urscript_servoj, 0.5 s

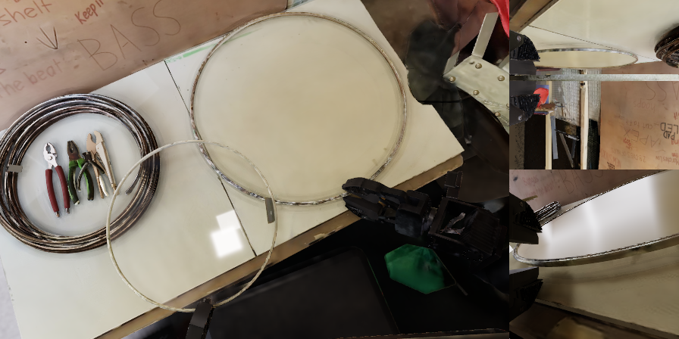R joints 47 -22 -19 -118 -129 41 -20, 263 -197 35, 65 60 -47, -57 -3 -82, 28. L joints 30 77 -66 -128 120 -40 -56, 157 160 107, 79 -61 -4, 4 -2 100, 7. Camera 212 40 764, 23 -8 -97, -35 -94 -1
servoj([0.8134, -0.3761, -0.3309, -2.0555, -2.2512, 0.7170, -0.3531]) # right
rq_move(168) # right
servoj([0.5304, 1.3519, -1.1514, -2.2421, 2.0983, -0.6929, -0.9731]) # left
rq_move(235) # left

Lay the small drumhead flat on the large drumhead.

servoj([0.9959, -0.3700, -0.4460, -2.1255, -2.2678, 0.7855, -0.2723]) # right
rq_move(166) # right
servoj([0.2376, 1.1462, -1.0805, -2.2601, 1.9908, -0.4372, -0.4793]) # left
rq_move(255) # left
